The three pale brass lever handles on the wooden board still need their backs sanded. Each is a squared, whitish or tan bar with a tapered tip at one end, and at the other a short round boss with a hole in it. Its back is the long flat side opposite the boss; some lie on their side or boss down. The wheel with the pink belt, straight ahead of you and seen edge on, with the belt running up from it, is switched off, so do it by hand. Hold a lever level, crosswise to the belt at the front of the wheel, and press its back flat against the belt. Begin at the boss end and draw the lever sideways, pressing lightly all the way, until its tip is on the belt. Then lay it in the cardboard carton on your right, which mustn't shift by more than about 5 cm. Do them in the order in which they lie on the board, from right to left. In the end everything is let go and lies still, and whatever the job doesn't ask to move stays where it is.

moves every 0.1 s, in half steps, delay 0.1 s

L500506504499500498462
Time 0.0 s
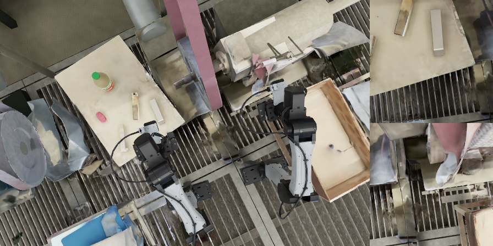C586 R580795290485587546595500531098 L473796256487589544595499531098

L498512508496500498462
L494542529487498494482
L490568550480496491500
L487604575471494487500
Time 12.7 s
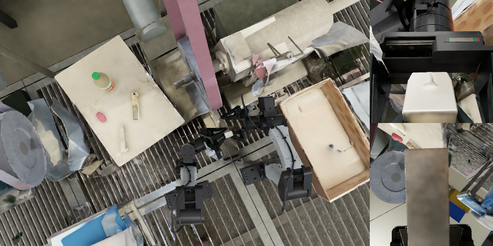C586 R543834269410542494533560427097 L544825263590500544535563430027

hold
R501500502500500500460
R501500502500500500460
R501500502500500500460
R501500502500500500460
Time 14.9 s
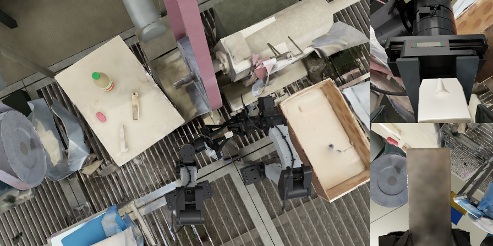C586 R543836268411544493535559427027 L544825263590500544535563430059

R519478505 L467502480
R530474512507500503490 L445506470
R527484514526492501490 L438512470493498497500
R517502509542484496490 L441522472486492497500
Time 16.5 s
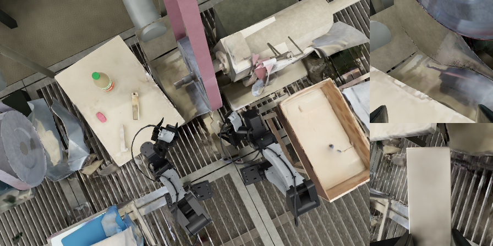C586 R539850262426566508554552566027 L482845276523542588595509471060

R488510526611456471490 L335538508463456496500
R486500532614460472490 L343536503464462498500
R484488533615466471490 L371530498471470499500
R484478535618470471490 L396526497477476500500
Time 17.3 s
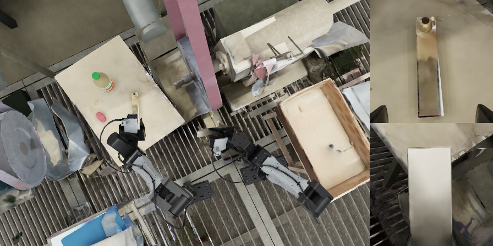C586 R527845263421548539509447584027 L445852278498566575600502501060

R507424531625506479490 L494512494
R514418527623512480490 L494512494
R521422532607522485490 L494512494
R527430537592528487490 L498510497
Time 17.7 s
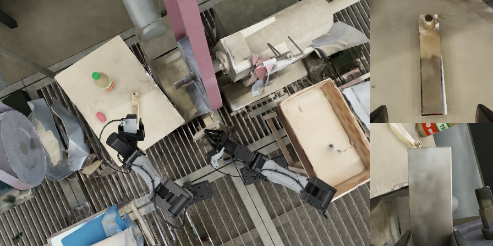C586 R522831262416516553501405530027 L444853277497566575600501503060

R523458549563530488490 L502504499
R517480555539528488490
R514492555523524491490
R511486554513522499490
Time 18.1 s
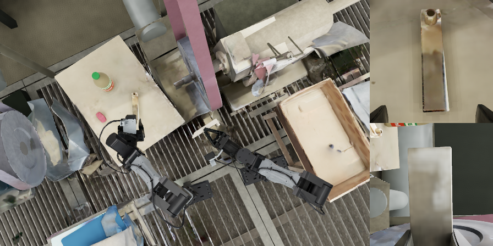C586 R522828265419506558497400506027 L444854277497567574600501503060

R511472545510520506490
R508466537507518508490
R510458532509516511490
R510456532507518512490
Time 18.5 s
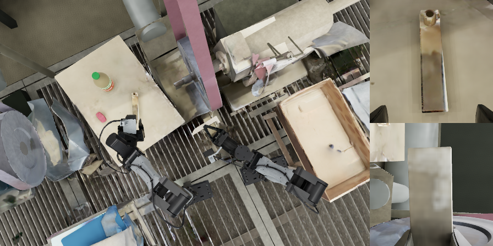C586 R522831268420509559492400504027 L444854277498567575600501502060

R510456532507518512490
R510454532508518514490
R510460529507516512490
R509472523505514509490
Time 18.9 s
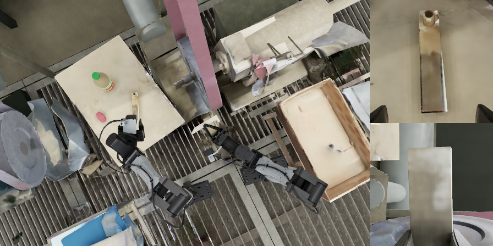C586 R522828269421505561495400502027 L444854277498566575600500502060

R508490514502510503490
R507496508501508502490
R503498505
hold
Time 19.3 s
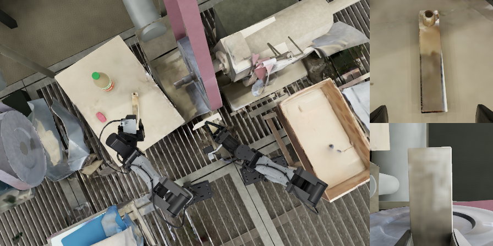C586 R523825272424502566498400501027 L444854277498566575600500502060

hold
R496500498
R497500495
R498500497
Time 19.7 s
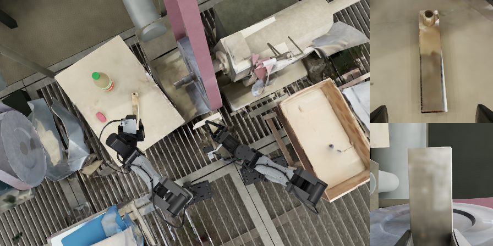C586 R523825272425502566498400501027 L444854277498566575600500502060

R498500497
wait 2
R495500503
R490500511
R489500513
R490502515
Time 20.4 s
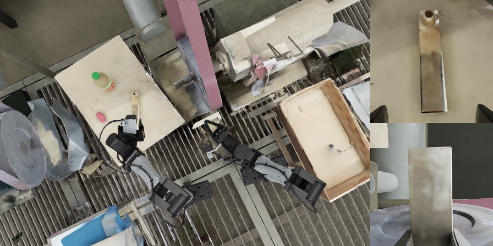C586 R522825273425502566498400501027 L444854277498566575600500502060

R493502516
R492502514
R494502510
R496500509
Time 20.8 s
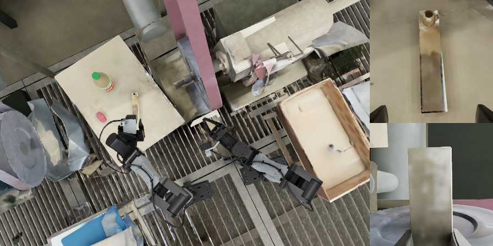C586 R521825275425502566498400501027 L444854277498566575600500502060

R496500509
R496500509
R499500505
R499500503
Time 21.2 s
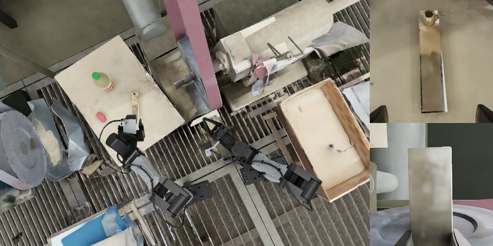C586 R521825275425502566498400501027 L444854277498566575600500502060

R501500502
R500500500
R502500499
R502500496
R502500496
R502500496
R502500496
hold
R502500499
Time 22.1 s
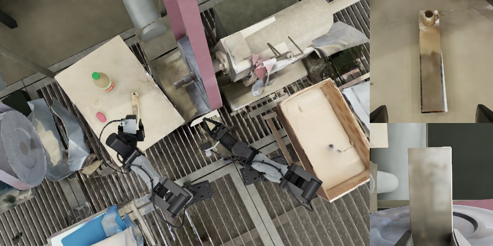C586 R521825275425502566498400501027 L444854277498566575600500502060

hold
R499502503
R499502505
R498502508
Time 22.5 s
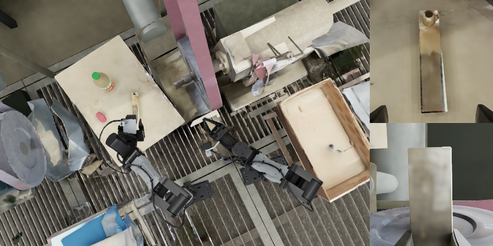C586 R521825275424502565498400501027 L444854277498566575600500502060

R499502510
R496502512
R496504512
R496504512
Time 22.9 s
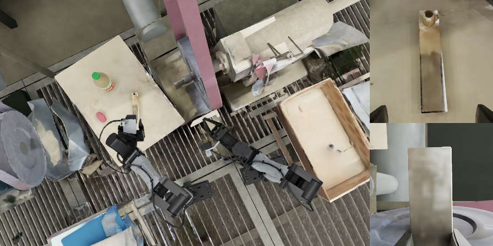C586 R521825275424502565498400501027 L444854277498566575600500502060

R497504511
R498504508
R498502508
R500502507
R499502505
R500502504
R500502504
R500502504
R502502503
R503502505
R511504510
R519504517
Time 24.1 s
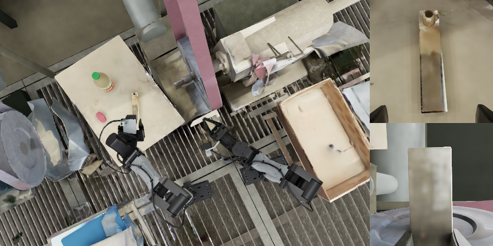C586 R521825275424502565498400501027 L444854277498566575600500502060

R531506521497504499490
R542508524497508499490
R552508529497516499490
R563510535499522498490
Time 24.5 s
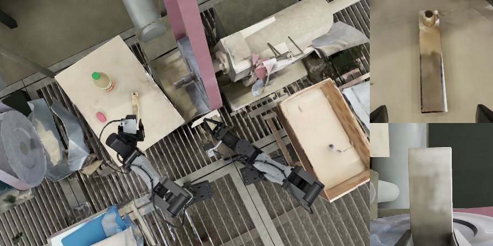C586 R522825275421503561498400502027 L444854277498566575600500502060

R565514535498522497490
R560520530498516497490
R557524529495514496490
R557528529495512496490
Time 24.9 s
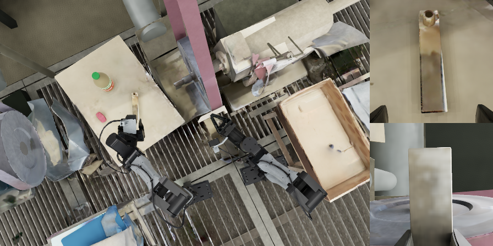C586 R529823279424501565499400501027 L444854277498566575600500502060

R559528532494514494490
R561530531494516494490
R563530532494516494490
R563530532494518494490
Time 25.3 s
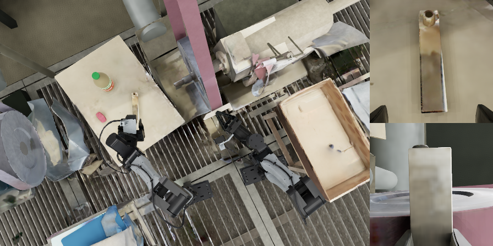C586 R535823282423501564500400502027 L444854277498566575600500502060

R563532532494518494490
R561532531494518494490
R561532529492518495490
R560532527492520495490
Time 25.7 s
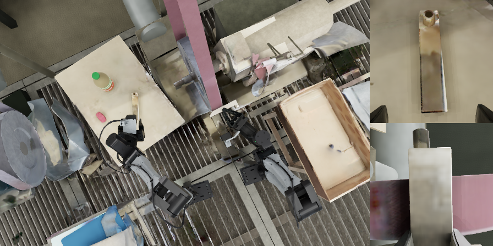C586 R541824285423502564499400502027 L444854277498566575600500502060

R551532523492520495490
R545532520494518494490
R541532518492518495490
R541532518492518495490
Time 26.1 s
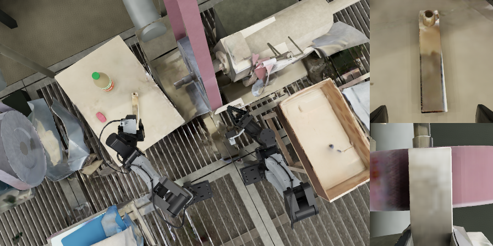C586 R546824287425502566499400503027 L444854277498566575600500502060

R541532518492518495490
R535532516492516495490
R532532514492516495490
R530530512494516494490
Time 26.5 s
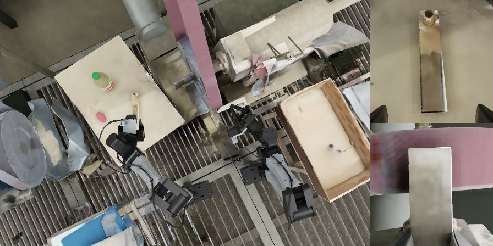C586 R548824288426503567499400503027 L444854277498566575600500502060

R528530511494514494490
R525530511495514496490
R521530511493514497490
R519530512493514497490
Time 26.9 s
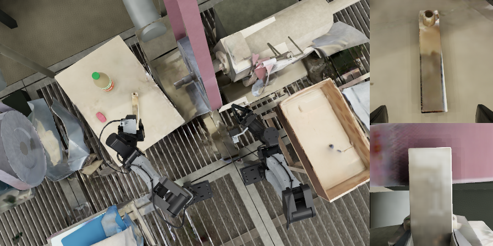C586 R549824288426503568499400503027 L444854277498566575600500502060

R500500500500500500490
hold
hold
hold
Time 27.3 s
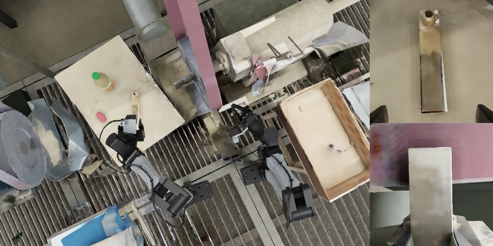C586 R549824288426503567499400503027 L444854277498566575600500502060

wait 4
R504500495 L499504503
R506500490 L500508504
R515500470 L499520514
R522504454 L500532523500498500500
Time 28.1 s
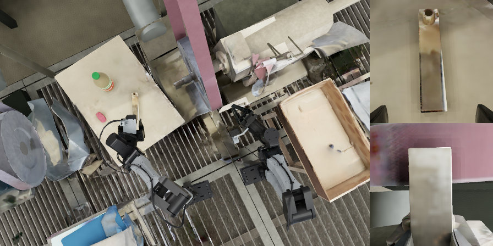C586 R550823287427503568499400503027 L444854277498566575600500502060

R525506457493504504490 L504542530
R522514466485508506490 L508548533496496498500
R530514487469520514490 L512550532
R541508503457532521490 L510548532496494498500
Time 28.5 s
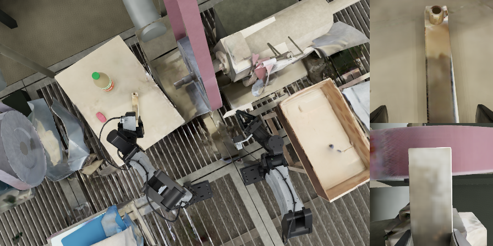C586 R554821281429503570501400506027 L443860281497566575600501503060

R563484516449552535490 L509542527
R579456523446566546490 L510536524
R594442521449578556490 L509528518
R604446517448584561490 L506520515
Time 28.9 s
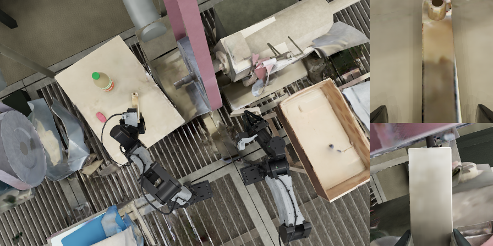C586 R564822281450522584522410537027 L443867285496567574600500506060

R610460509450588565490 L505510513
R619466504454594567490 L505504513
R623472499461596567490 L504500511
R624478493466598567490 L504500511
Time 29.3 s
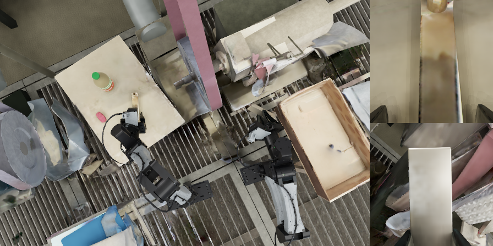C586 R582818280483538591564434540027 L443869285496568573600500506060

R622486483470598567490 L504500511
R618490476474596566490 L504500511
R615492471480596563490 L505498509
R612494466483596561490 L500498504
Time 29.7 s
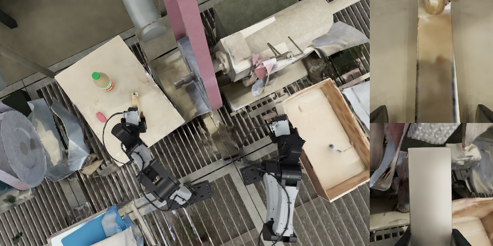C586 R602816275516555582593464505027 L444869286496568574600500506060

R609500460488594558490
R607504457492594556490
R602508453495594554490
R600510449496594551490
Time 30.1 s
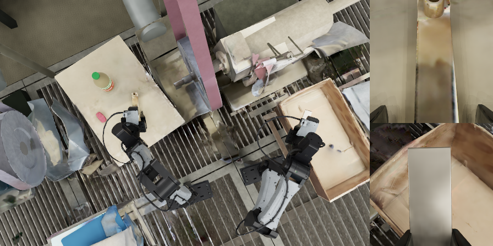C586 R621817266540569560588488455027 L444869287495567574600500506060

R600512445498596548490
R600514441501598544490
R598516434500600539490
R597518428498602536490
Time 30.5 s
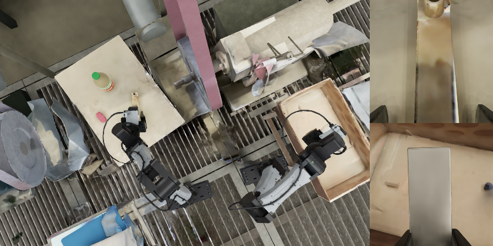C586 R636818258547580538560503420027 L444869287495567574600500506060

R598522423497606530490
R598528418496608528490
R591546415494610522490
R587568415493608520490
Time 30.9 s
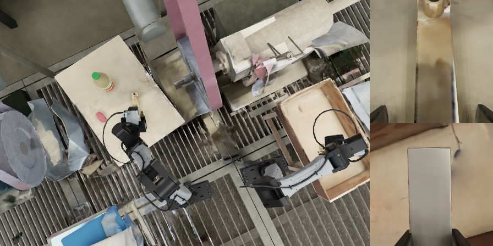C586 R653822247545589510509507401027 L444869287495567574600500506060

R570612426493594516490
R559642435492582510490
R523666449490556511490
R489688455488538519490
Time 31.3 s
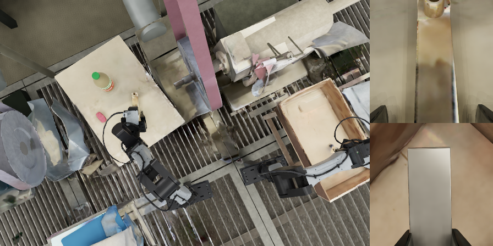C586 R670840238542590489461507408027 L444869287495567574600500506060

R473670467490522518490
R469648472490514515490
R466616474490510515490
R466594474489508513490
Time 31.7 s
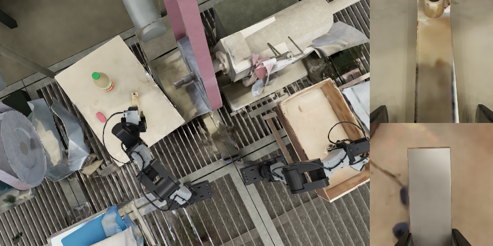C586 R671862237539591487454507412027 L444869287495567574600500506060

R466566474489506513490
R467548476489506513490
R468538477489504513490
R470534476490504511490
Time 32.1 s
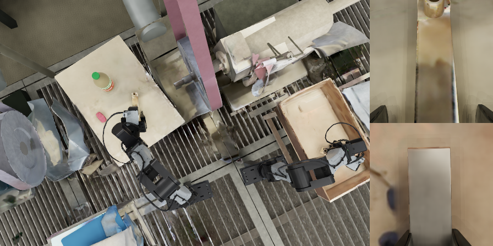C586 R670866236537592486453506412027 L444869287495567574600500506060

R471532478490504511490
R470532476490504511490
R468532477490504511490
R474528480492504510490
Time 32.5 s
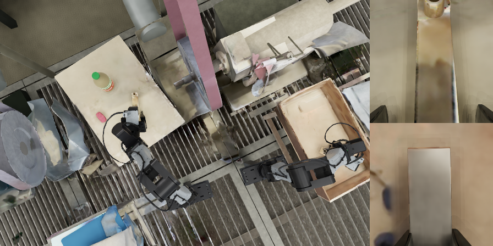C586 R668868235535592484453503412027 L444869287495567574600500506060

R486516488494502506490
R494506494
R496502498
R496502498
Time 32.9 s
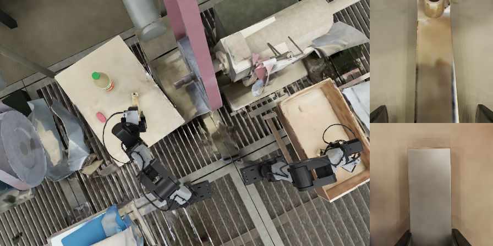C586 R667870234533592481452500413027 L444869287495567574600500506060

hold
hold
hold
R500500500500500500540 L501500502500498500460
R500500500500500500540 L500500500500498500460
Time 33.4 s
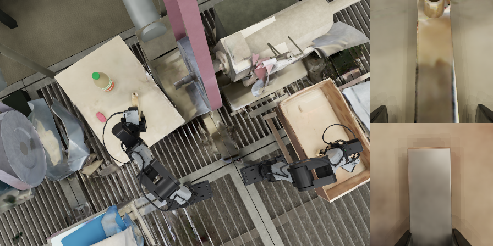C586 R666870233533592481452500413031 L444869287495567574600500506049

R500500500500500500536 L502500499500498500462
R499500503503500501508 L502502499500498500474
L502502499500498500474
L501502497500498500474
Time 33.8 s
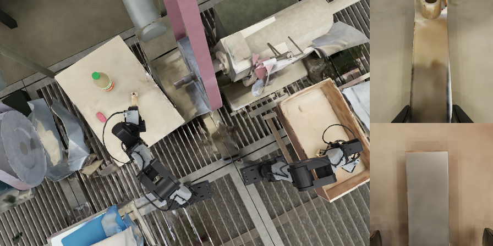C586 R667870233533592480451499413071 L444869287495567574600501506027

R499500505
R499500505 L502502496
R500492504 L503494498
R499486503 L503488498
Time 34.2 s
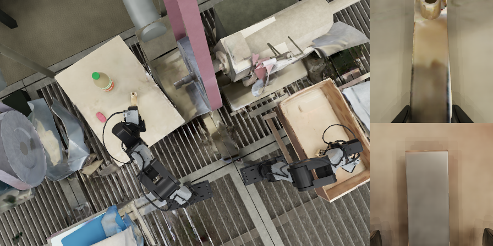C586 R666870233533592481451499413071 L444869287494567574600501507027

R499446503 L503458498
R507406503 L503428498
R522354510504500491500 L508400498505504504490
R530326512503500486500 L503378505513508513490
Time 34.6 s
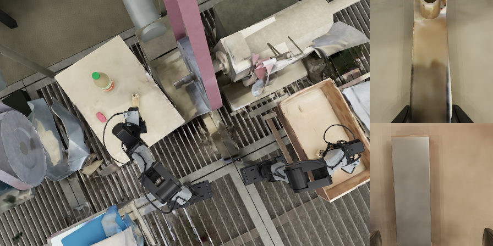C586 R663860232527594480452495413071 L446867284497572569600496508027

R518326526507492480500 L519356505526522529490
R505338539509486476500 L539342500537536543490
R471374569515472470500 L572340485544550555490
R447404599521458464500 L600350473545560559490
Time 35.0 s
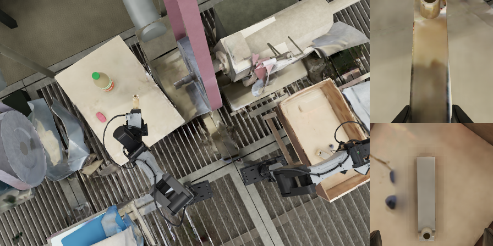C586 R663834236538591485456504410071 L450850281493564576599511500027

R413434612528448465500 L615356471546566566490
R387462612533444469500 L620354475549570571490
R374478605535446477500 L623356476551570574490
R370480598538448482500 L625360475552570576490
